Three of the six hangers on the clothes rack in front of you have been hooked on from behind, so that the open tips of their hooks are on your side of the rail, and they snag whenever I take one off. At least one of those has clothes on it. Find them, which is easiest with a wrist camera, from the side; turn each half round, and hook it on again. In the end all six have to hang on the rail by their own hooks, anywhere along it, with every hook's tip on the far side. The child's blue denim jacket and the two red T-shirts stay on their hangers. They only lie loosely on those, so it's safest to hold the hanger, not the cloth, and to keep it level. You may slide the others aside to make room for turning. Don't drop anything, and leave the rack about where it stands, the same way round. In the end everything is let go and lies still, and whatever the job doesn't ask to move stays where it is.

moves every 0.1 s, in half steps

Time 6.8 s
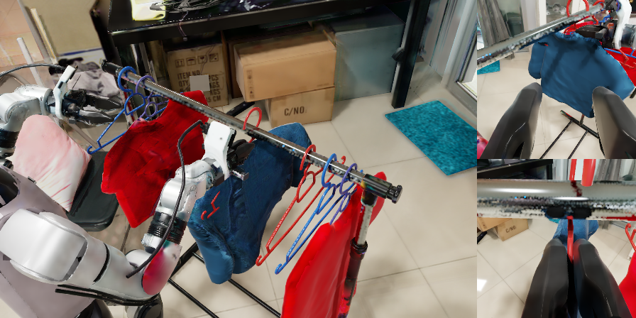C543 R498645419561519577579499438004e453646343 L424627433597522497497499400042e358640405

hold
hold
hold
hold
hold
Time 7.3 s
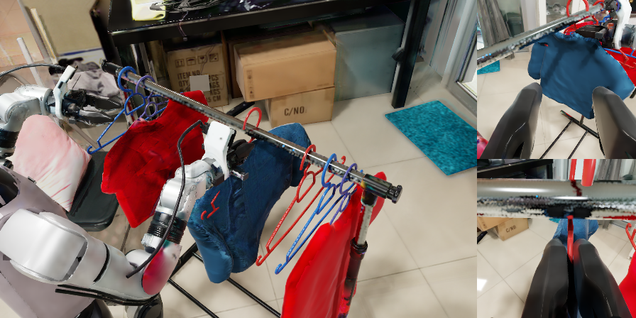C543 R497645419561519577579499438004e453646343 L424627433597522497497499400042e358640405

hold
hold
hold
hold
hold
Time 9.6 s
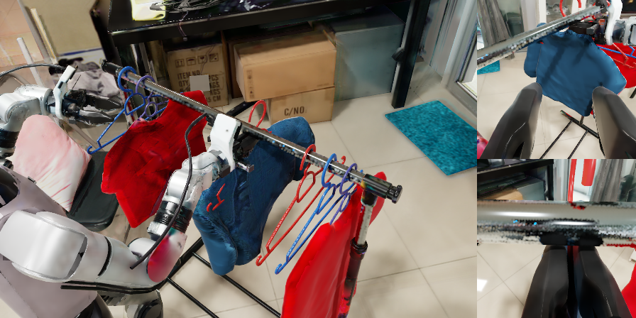C543 R501644424560520577579499439004e455643347 L424627433597522497497499400042e358640405

R534518529
R526532520
R517540512
R505554496
R496560488
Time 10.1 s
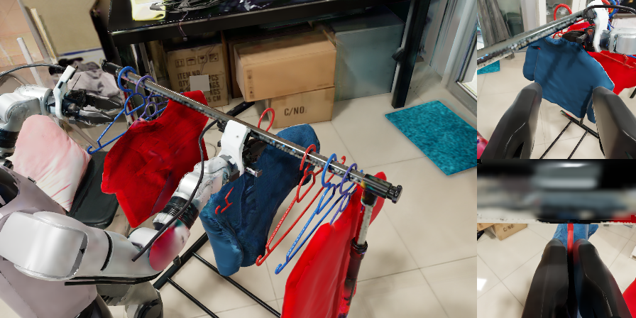C543 R504653427561521576578500438004e454642350 L424627433597522497497499400042e358640405

R483556475
R475554466
R464536455
R457516453
R451492452505498496497
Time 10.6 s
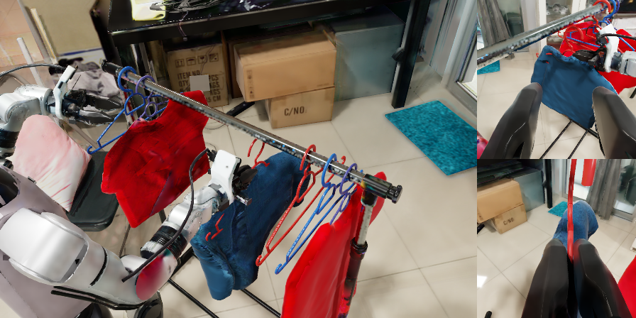C543 R497664418561521576578500438004e449649340 L424627433597522497497499400042e358640405

R450482448
R446470449500480497497
R441462452500462497497
R432454457502448499497
R422452458503444503497
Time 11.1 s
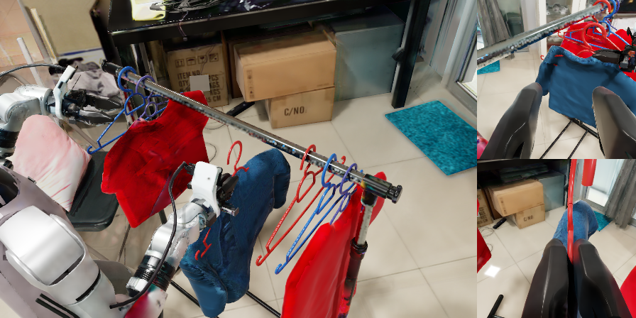C543 R486657406544519588590497456004e448650324 L424627433597522497497499400042e358640405

R423454452502442506497 L505498483500508500500
R427454448502444506497 L510496468500516503500
R430454448502444506497 L517492445501530504500
R435454447502444506497 L522488428501538507500
R439458447499446506497 L524488422501542507500
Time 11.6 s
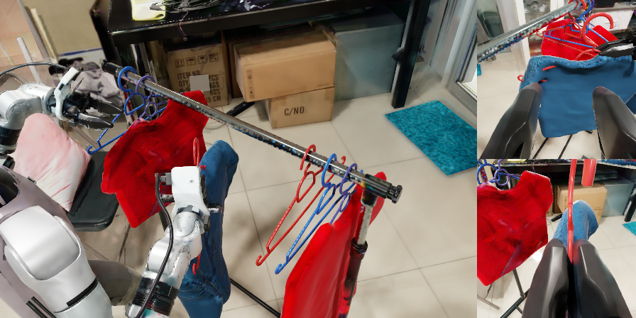C543 R469646397499520598600497501004e453643309 L428626424595524481480499402042e359639408

R443460446499446506497 L526488417502544509500
R446460449502448506497 L524490419502544509500
R448460452502448506497 L522492418502544509500
R450460453501448507497 L522494418502544509500
R451462455499448508497 L522492418502544509500
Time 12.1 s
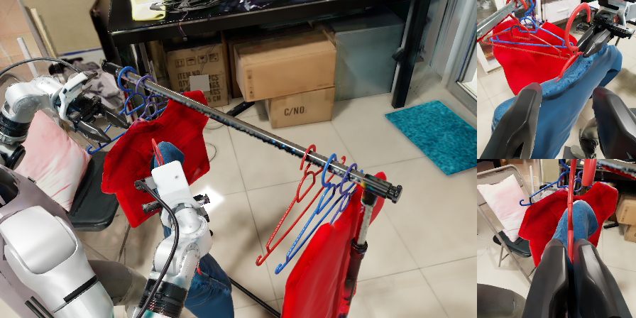C543 R455637387457520588589497545004e459636304 L433623407583530452450500414042e365634413

R461468462499454508497 L522492418502544509500
R468472467499460508497 L521494421502544509500
R481482474498472510497 L517496435502536506500
R489488480496482511497 L514498450501526507500
R501496489496494511497 L528510452499514506494
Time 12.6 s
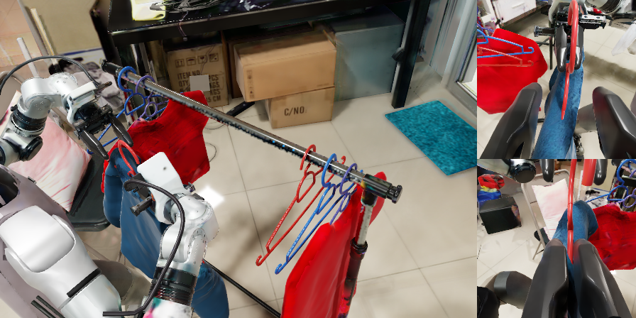C543 R446631382432520571572497569004e463632306 L438621392565534433428500430041e375631416

R509500495496500508497 L543518445500506503494
R514502499496506508497 L542518453501500502492
R516502497496506508497 L530512468503500500495
R516504497495508509497 L516506485501498502465
R516502497495508509497 L508502494501500502467
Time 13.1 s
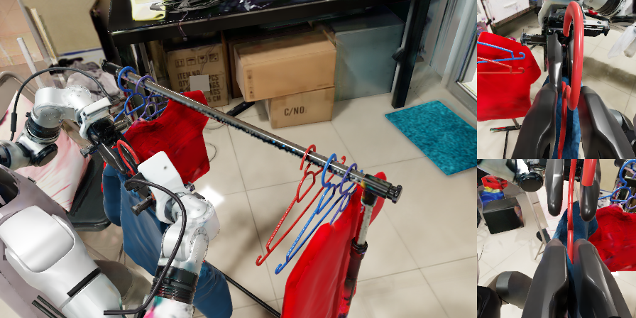C543 R446631381432519571571498570004e464632306 L444624384563534431427498432011e382634415

R512502498496506508497 L503498500503500500482
R509502498497504505497 L503496500
R507502499 L503498503
R506502501 L503498503
R506504501 L501498504
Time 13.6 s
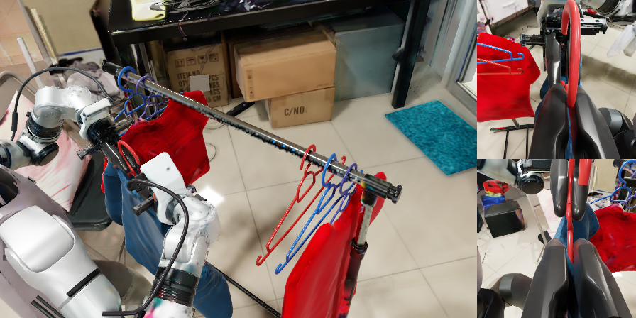C543 R446631381432518571572500570004e463632306 L444624383563535430426499433004e383634415

R506504501 L501500504
R504504502 L501500504
R504504502 L501500504
R504504502 L501500504
R504502502 L501500504
R504502502 L501500504
R504502502 L501500504
R504504502 L501500504
R504502502 L501500504
R504502502 L501500504
R504502502 L501500504
R504504502 L501498504
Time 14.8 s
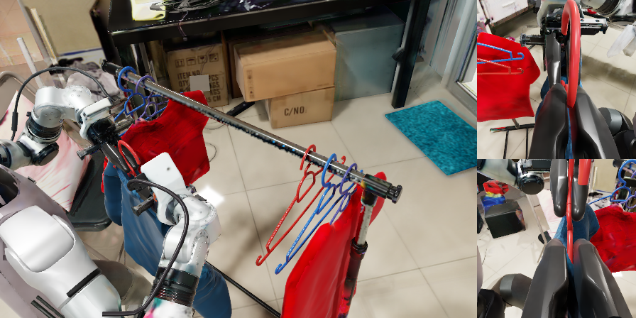C543 R446631381432518571572500569004e463632306 L444624383563535430426499433004e383633415

R504502502499502498527 L501500504
R504502502499502498527 L501500504
R496506498499498498518 L502494499
R495508497 L502486493498504491496
R495508497 L501488494499502493496
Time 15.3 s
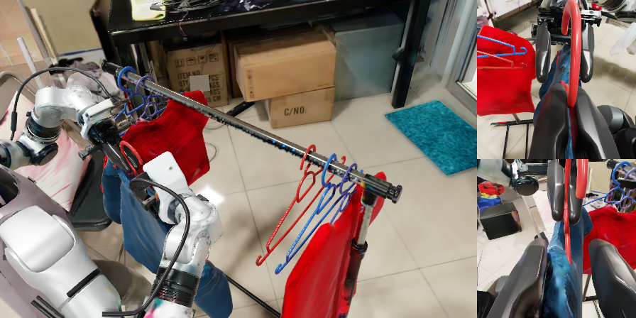C543 R448631382433517573574500568029e463632306 L445625384564536432428498431004e383634415

R496506498 L500490497
R497504500 L500496497
R516492482500504500500 L496502501500494500496
R534482462500508500500 L491506508500486500496
R549466450500520500500 L484508518500474500496
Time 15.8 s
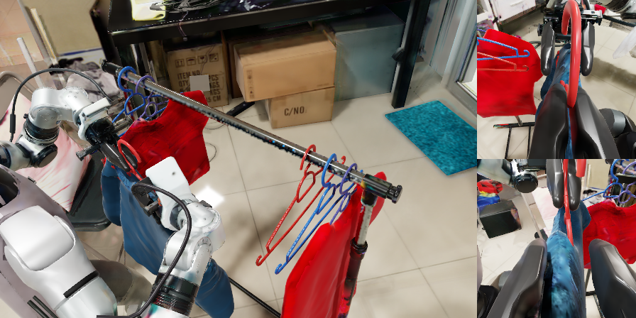C543 R451630377436519574576501565029e462630303 L444625385567535435431498428004e382635414

R554454449503530500500 L481506528500464500496
R570466475502540499513 L479504540501452502496
R584482499502544496513 L476506547501444502496
R598496516500548497507 L480510555501442502496e469510494
R602504518497552500500 L481514559501442502496
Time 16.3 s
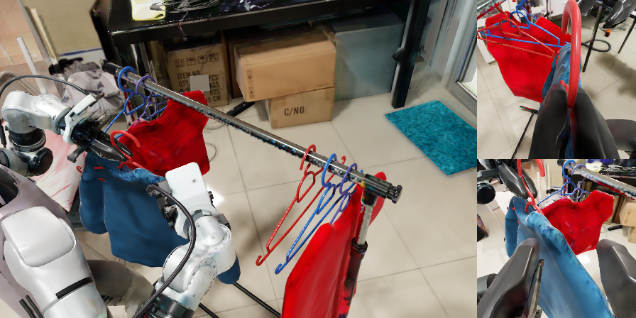C543 R467626374460519590591500540042e459627297 L439626395587536466464499407004e377639412

R602508518497552500500 L487512557501446502496
R601508516496552498500 L492506558499446498496
R585506513496542498500 L497508564497444500496e438486499
R567506510497534500500 L502510566496444498496e438482499
R539506504497520500500 L507508566496444498496
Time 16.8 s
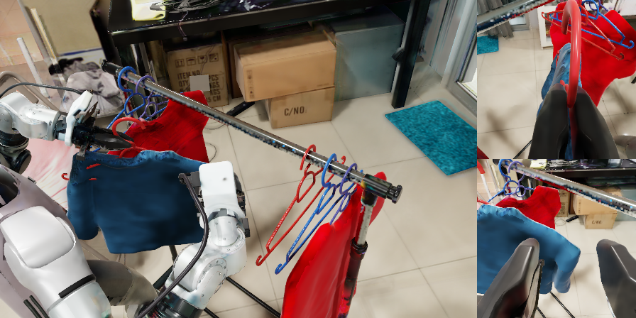C543 R484627378489521597599500511042e460628299 L437629410592538507507501400004e367638411

R520504499498510501500 L513504567498444494496
R509502498 L512506572497442497496
R506500498 L509514578499442498496
R504500499 L508516581498442501496
R504500499 L509514585501440502496e534504504
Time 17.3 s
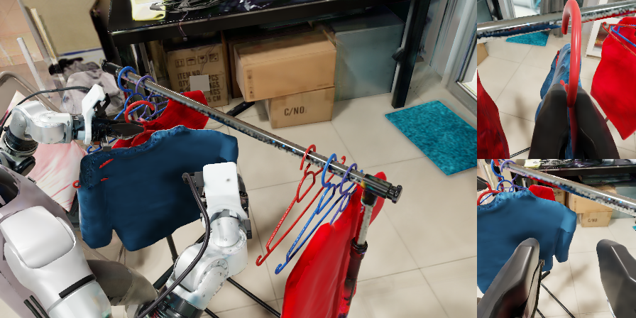C543 R485628377492521597600501508042e460628299 L440631425583536543547498412004e370639411

R504498499 L512512588504438502496e542502505
L511514586505438503496
L508512573505448503496
L503508562505458503496
L500502538505476503496
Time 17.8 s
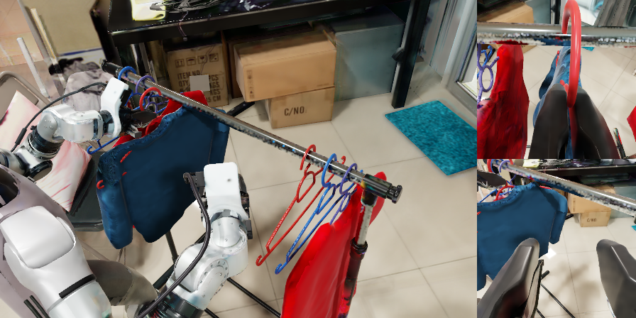C543 R486628377492521597600501508042e460628299 L443635440560537570576498436004e379640411

L498496520507488502496
L498492507508498501496
L500488503508500501496
L500490503508500501496
L498490501507500502496
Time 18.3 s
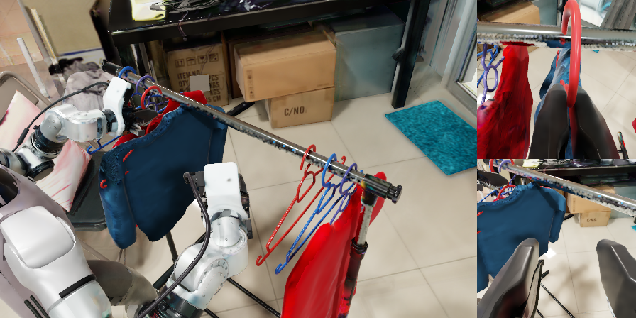C543 R486628377492521597600501508042e460628299 L443635441558537572578499438004e380640411

L498492501507500502496
L500492500
L500494500
hold
hold
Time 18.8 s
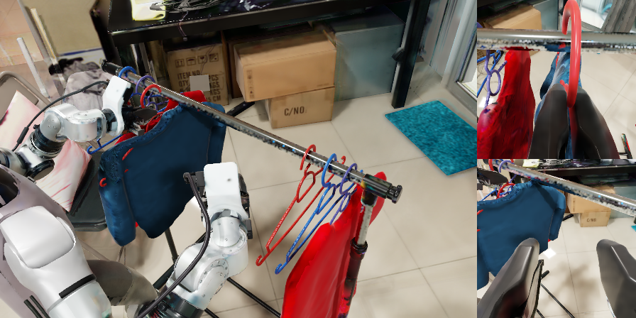C543 R486628377492521597600501508042e460628299 L443634441558536573578501438004e380640411

hold
hold
hold
hold
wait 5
L516508520
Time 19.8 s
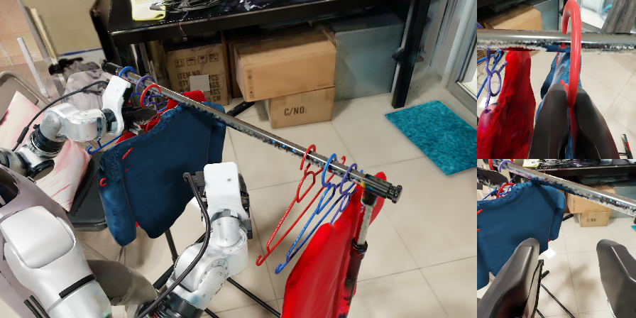C543 R486628377492521597600500508042e460628299 L443634441558535573578501437004e380640411

L531512539499502498496
L536516551
L531516545
L527522537
L525526534
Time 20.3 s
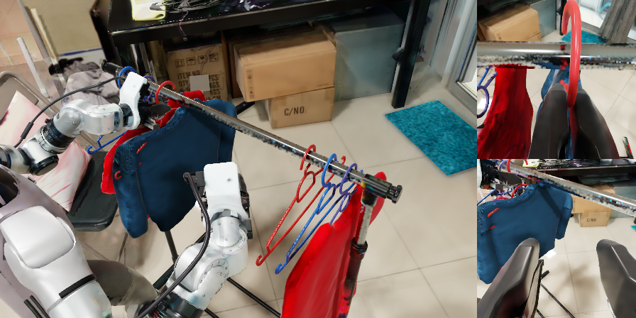C543 R486628377492521597600500508042e460628299 L450638450559537572577501436004e383638412

L521530529
L519530526
L512526518
L507526512
L504518505
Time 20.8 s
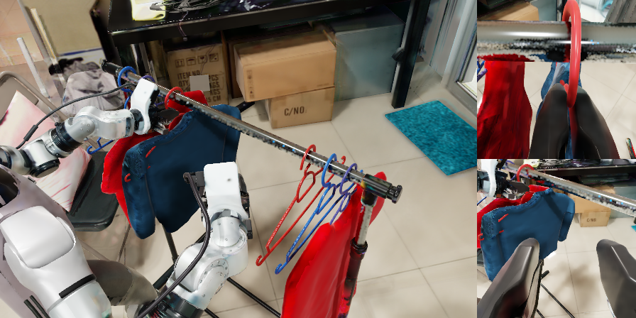C543 R486628377492521597600500508042e460628299 L453645453559537572577501437004e384639412

L503510503
L501504502
hold
hold
hold
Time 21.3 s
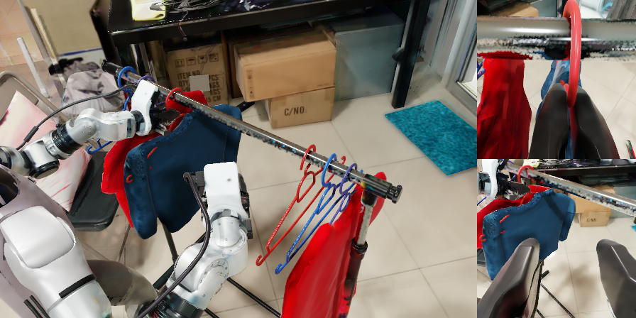C543 R486628377492521597600500508042e460628299 L453645454559536573577501437004e384639411

hold
hold
hold
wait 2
R517510505502512499494 L500502500501500502522
R532518510504522499494 L500502500501500502522
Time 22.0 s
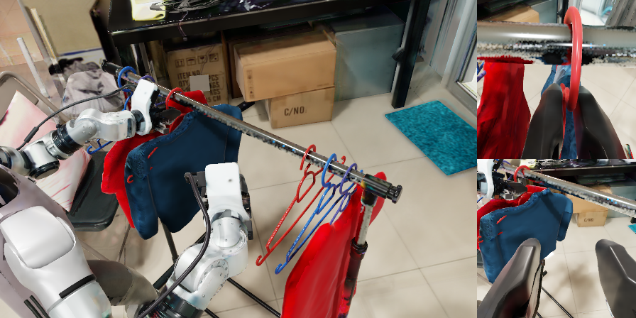C543 R488628378497521598600500503038e460629300 L453644454559534573578500437016e383640411

R553532519507540499500 L480500478498502504515
R570540523509550498500 L460500457497502505500
R578546524509556498500 L446488436497504503517
R580548526507558497500 L441476430498506501517
R578550524506558495500 L440470432500516500509
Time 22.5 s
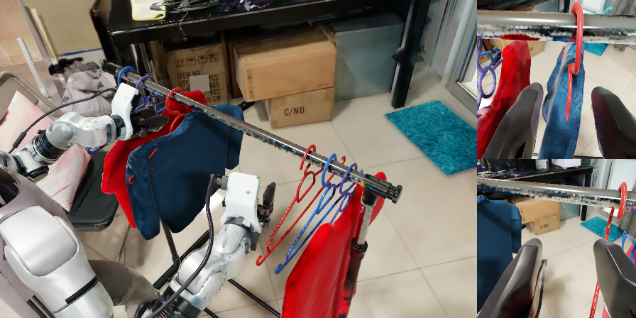C543 R504637382536514592593501464037e457639307 L443640445559534573577500437040e375641409

R578550524505558493500 L444470437500524500500
R562540519503548495500 L446474446502536499500
R547532516503536495500 L450474448503548497500
R523516510501518494500 L453474458503560495500
R506506508500506497500 L459468461504570492500
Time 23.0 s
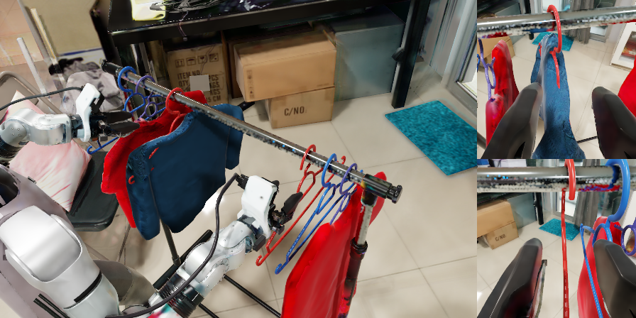C543 R517645385562511577578501437037e455645316 L431635434581532550553500415041e356636407

R495498509 L460462479503578487500
R492496509 L461458490503584485500
R490496510 L467466506503572487500
R490496510 L470480511501558492500
R492496509 L480496511497532497500
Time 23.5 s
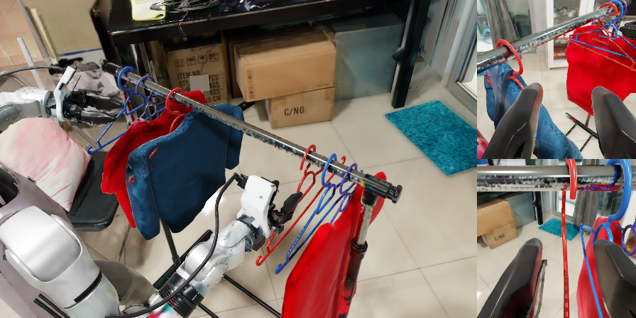C543 R516645385562511577578500437037e455645316 L426626432598521500500501400041e347629405

R495496507 L488510507496512501500
R498498504 L493512503495502504500
L494510505
L494510505495498504500
L494510505494498502500
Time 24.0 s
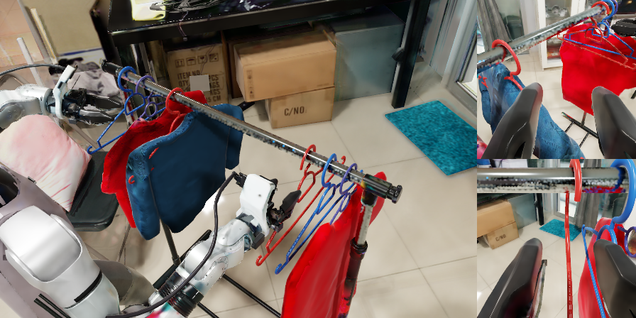C543 R516645386562510578578500438037e455645316 L425627432598521497496501400041e347629405

L495508504
L497506503
hold
hold
hold
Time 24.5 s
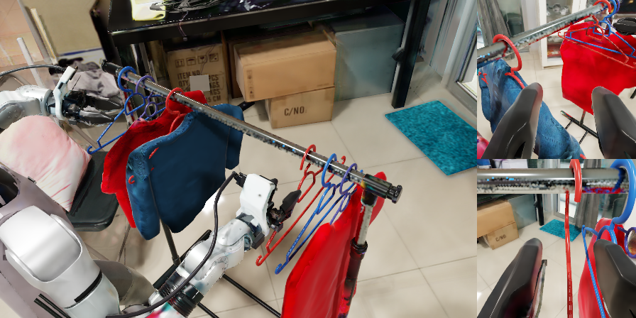C543 R516645386562510578578500438037e456645317 L424627433598522497497499400041e347629405

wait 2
R515512516499500498494
R532526533500500500494
R542536543
R544544544
R531536532
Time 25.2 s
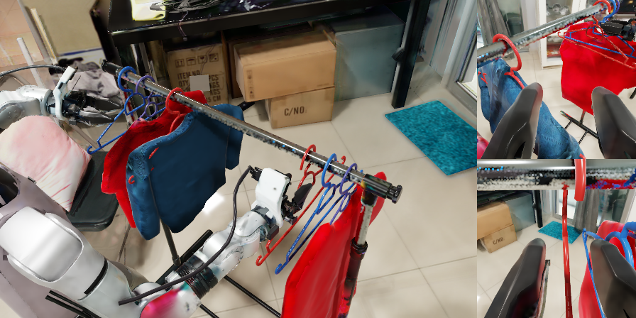C543 R523649394563509577578501437031e459644325 L424627433598522497497499400041e347629405

R519528521
R508514509497500500469
R502504506499500498469
R498500504499498498484
R498498504
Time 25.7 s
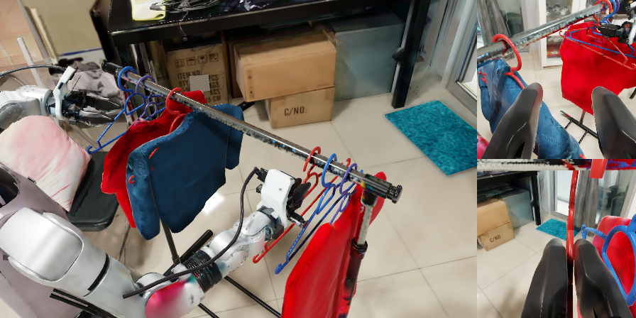C543 R525652395563510577577500436005e460644329 L424627433598522497497499400041e347629405

R498498504
R498498504
R497478505
R495460509
R475458530
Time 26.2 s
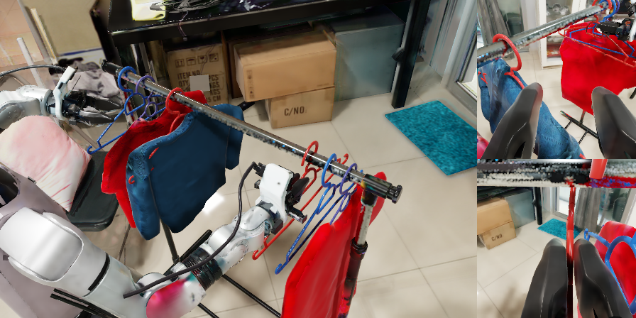C543 R524649397562511578578498438005e461643329 L424627433598522497497499400041e347629405

R458468550
R448482557
R447490553
R468494531
R486496514
